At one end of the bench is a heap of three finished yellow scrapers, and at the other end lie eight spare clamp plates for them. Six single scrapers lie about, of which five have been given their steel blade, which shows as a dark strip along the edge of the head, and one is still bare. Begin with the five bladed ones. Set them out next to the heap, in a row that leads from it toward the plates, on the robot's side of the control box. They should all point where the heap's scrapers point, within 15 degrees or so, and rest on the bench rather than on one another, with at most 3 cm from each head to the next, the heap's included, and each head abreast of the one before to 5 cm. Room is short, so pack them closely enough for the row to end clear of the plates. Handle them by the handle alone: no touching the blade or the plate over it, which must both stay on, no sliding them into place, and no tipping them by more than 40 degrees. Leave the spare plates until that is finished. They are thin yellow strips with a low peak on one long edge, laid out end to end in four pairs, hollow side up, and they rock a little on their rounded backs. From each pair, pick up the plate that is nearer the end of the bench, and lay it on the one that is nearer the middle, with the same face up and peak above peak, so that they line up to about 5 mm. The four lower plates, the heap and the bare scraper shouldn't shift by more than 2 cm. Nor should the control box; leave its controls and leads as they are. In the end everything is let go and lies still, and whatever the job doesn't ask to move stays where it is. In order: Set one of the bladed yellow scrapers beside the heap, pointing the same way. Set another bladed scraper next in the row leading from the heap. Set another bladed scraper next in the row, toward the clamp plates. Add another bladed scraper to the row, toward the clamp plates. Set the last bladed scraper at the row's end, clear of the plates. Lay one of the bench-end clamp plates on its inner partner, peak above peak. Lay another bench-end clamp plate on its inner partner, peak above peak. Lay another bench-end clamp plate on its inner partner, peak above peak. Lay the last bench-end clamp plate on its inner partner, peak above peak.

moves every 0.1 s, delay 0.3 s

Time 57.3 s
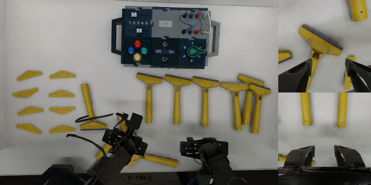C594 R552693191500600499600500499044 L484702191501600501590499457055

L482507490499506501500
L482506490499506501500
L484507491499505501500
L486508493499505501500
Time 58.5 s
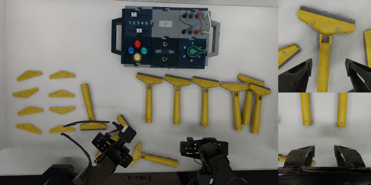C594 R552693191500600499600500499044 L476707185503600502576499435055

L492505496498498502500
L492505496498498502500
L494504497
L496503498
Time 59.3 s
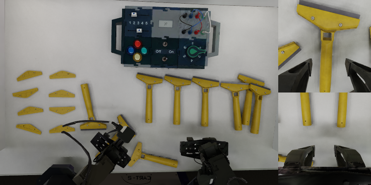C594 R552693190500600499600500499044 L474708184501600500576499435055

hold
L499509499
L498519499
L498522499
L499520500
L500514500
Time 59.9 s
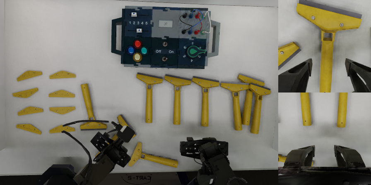C594 R552693190500600499600500499044 L474712184501600500576499435055

L500510500
L500505501500500500460
L501502501500500500460
L501500501500500500470
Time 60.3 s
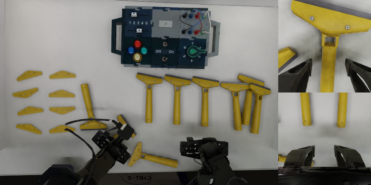C594 R552693190500600499600500499044 L473717184501600500576499435048

L502499501500500500490
L502499502501500500490
L502499502501500500490
L502494501
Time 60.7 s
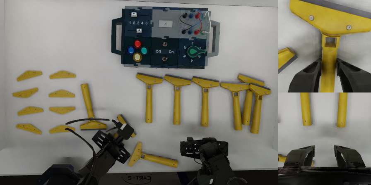C594 R552693190500600499600500499044 L473718184501600500576499435023

L502488501
L503478502
L503472502
L503469502
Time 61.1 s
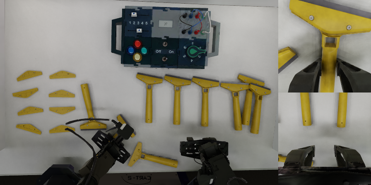C594 R552693190500600499600500499044 L473717184500600500576500436022

L502470501
L502480501
L502490501
L502496501
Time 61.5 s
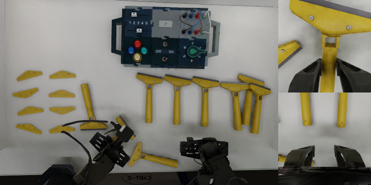C594 R552693190500600499600500499044 L473707184500600500577500436022

L503497502
L502498501
L502498501
L502499501
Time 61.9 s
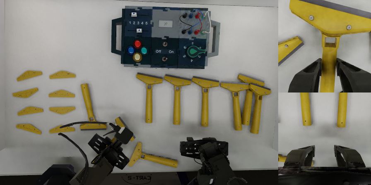C594 R552693190500600499600500499044 L473705184500600500577500436022

L502499501
L502500501
hold
hold
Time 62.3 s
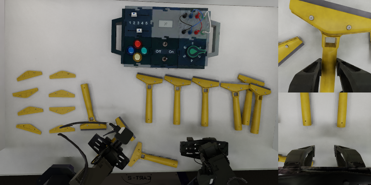C594 R552693190500600499600500499044 L473705184500600500577500436022

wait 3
L502495512499494500490
L504489524499488500490
L504490536500485500490
L504494541500486500490
L504498538500488500490
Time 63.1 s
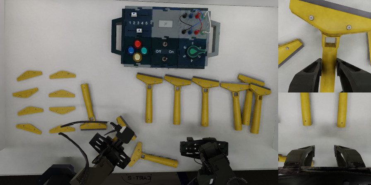C594 R552693190500600499600500499044 L475703187501600500580500439022

L504500538499488500490
L505500539499487500490
L503500534500489500490
L503501535500488500490
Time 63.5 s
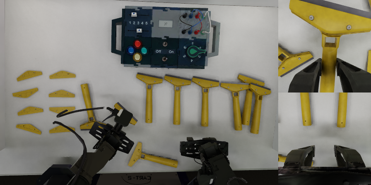C594 R552693190500600499600500499044 L477701201501600501588499452022

L504501538500486500490
L502501529500489500490
L503503530500488500490
L504506534500486500490
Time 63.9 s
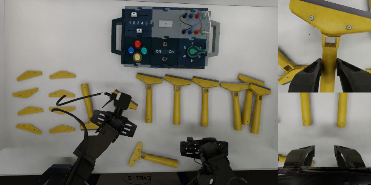C594 R552693190500600499600500499044 L479701213501600500594499466022

L504511535500484500490
L502514532500483500490
L500510520500489500490
L500512513500491500490
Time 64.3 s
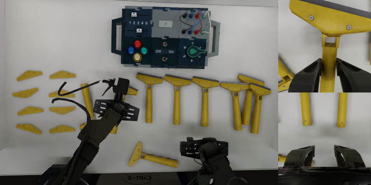C594 R552693190500600499600500499044 L481705225501600500599499485022

L499515509500490500490
L499514507501491500490
L498511507501495500490
L498510505
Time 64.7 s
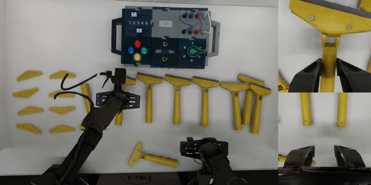C594 R552693190500600499600500499044 L481710228500600499600500497022

L498508505
L498507504
L498503504
L498503504
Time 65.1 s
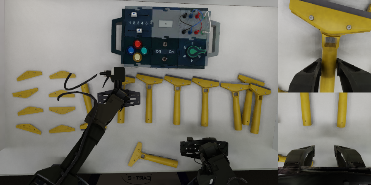C594 R552693190500600499600500499044 L481714229500600500600500499022

L498505504
L498506504
L498504504
L498500504
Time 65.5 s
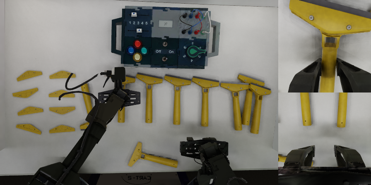C594 R552693190500600499600500499044 L481716229500600500600500500022

L498499504
L498498504
L498498504
L498498504
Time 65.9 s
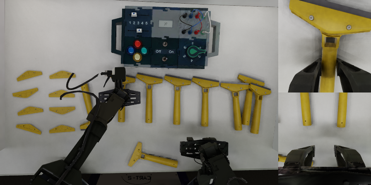C594 R552693190500600499600500499044 L481717229500600500600500500022

L498498503
L499498502
hold
hold
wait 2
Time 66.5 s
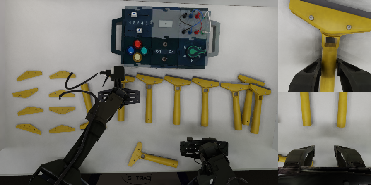C594 R552693190500600499600500499044 L481717230500600500600500500022

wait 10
L500501500500500500522
L500501500500500500522
L500501500500500500515
hold
hold
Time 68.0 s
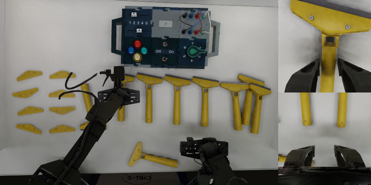C594 R552693190500600499600500499044 L481717230500600500600500500042

hold
hold
L500486499500500500512
L500471499500500500512
L488463493500498500507
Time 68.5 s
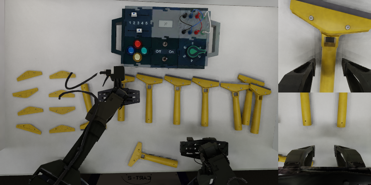C594 R552693190500600499600500499044 L481717230500600501600500500043

L476463487499497500500
L465475484499496500500
L460487482499495500500
L471496486499497500500
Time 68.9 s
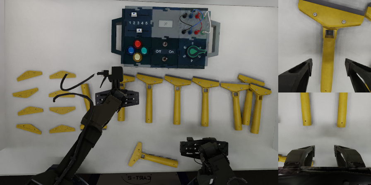C594 R552693190500600499600500499044 L476704228501600501600499503055

L473500485499497500500
L471503482499497501500
L468504482499497501500
L468505484499497501500
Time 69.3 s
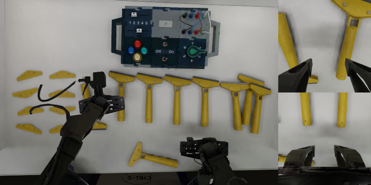C594 R552693190500600499600500499044 L465702223501600501600499508055

L478504488
L481506489499498500500
L482507488499498500500
L483508490
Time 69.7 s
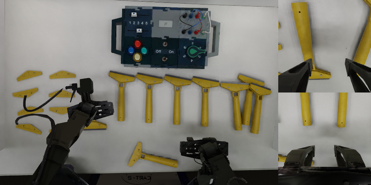C594 R552693190500600499600500499044 L456702219501600501599499513055

L486509491499497501500
L489510491
L491509492498498501500
L491509493
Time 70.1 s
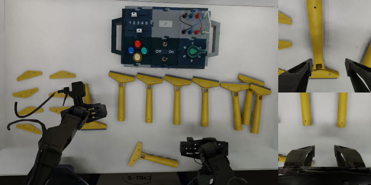C594 R552693190500600499600500499044 L451704217501600502599499515055

L493511493498498500500
L494513493498497500500
L495514492497497501500
L496512492497498501500
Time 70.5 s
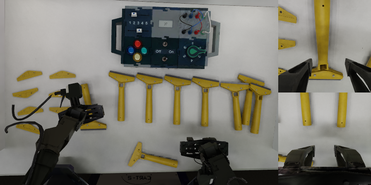C594 R552693190500600499600500499044 L449705216501600503598498518055

L497510492497499501500
L497508493497500501500
L497508493497500501500
L497508493497500501500
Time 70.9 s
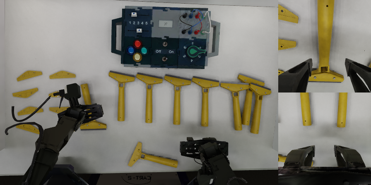C594 R552693190500600499600500499044 L449706216502600503598498520055

L497508493497500501500
L497505495
L499503498
L500502499
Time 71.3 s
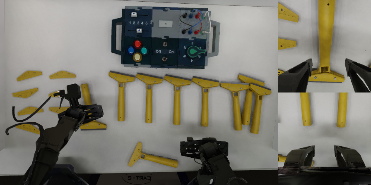C594 R552693190500600499600500499044 L448708215501600502598499520055

hold
hold
hold
hold
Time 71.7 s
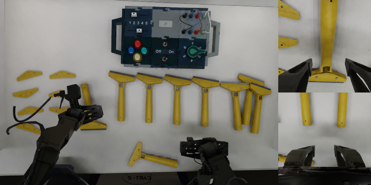C594 R552693190500600499600500499044 L448708215501600501598499520055

L499509500
L499519500
L499522499
L499520500
L499514499
L499510500
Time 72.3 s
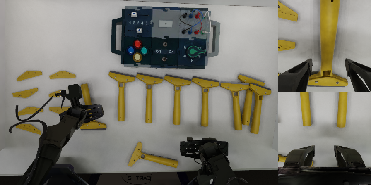C594 R552693190500600499600500499044 L448714215501600501598499520055

L499505500500499500460
L500502500500499500460
L500500500500500500471
L500500500500500500490
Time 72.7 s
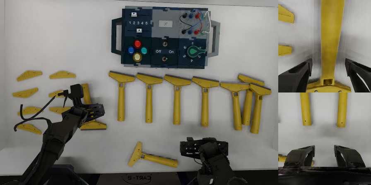C594 R552693190500600499600500499044 L448718214501600501598499520041

L500499501500500500490
L500499501500500500490
L500494501
L500488501
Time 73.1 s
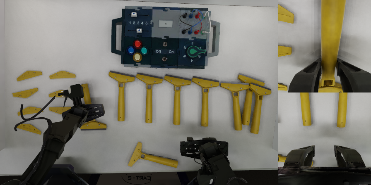C594 R552693190500600499600500499044 L448718214501600501598499521022

L500478502
L501471503
L501468503
L500468502
L501478502
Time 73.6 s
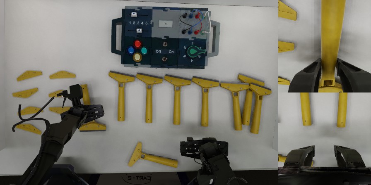C594 R552693190500600499600500499044 L448711214500600499598500521022

L501488503
L501494503
L501495503
L501496503
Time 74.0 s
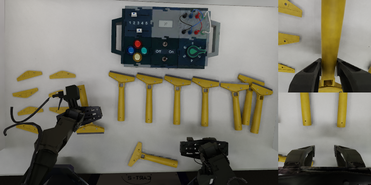C594 R552693190500600499600500499044 L448706214500600499598500520022

L501497503
L501499502
L501499502
L501499502
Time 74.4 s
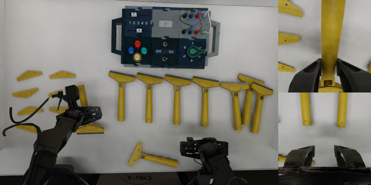C594 R552693190500600499600500499044 L448705214500600500598500520022

L501499502
hold
L500500501500523500490
L500500501500547500490
L500500500500560500490
L500500500500562500490
L500500500500563500490
L501500500500563500490
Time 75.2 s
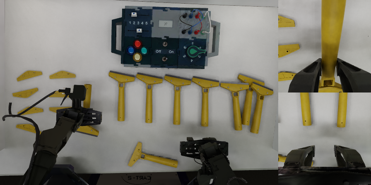C594 R552693190500600499600500499044 L448705214501600500596500473022

L501500500500563500490
L502500500500562499490
L502500499500563499490
L502500499500563500490
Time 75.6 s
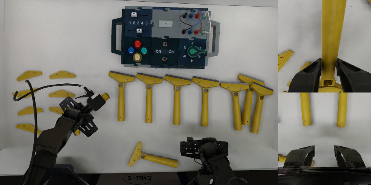C594 R552693190500600499600500499044 L447705215500600500546500411022

L501500499500562500490
L502501498500562500490
L501501497500563500490
L501502496499563500490
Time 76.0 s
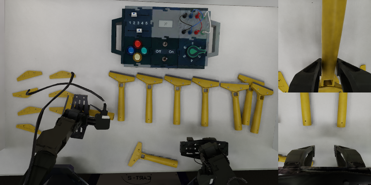C594 R552693190500600499600500499044 L448704215501600501466501406022

L503502506499546500490
L506503518498529500490
L508504528498520501490
L508505531498519501490
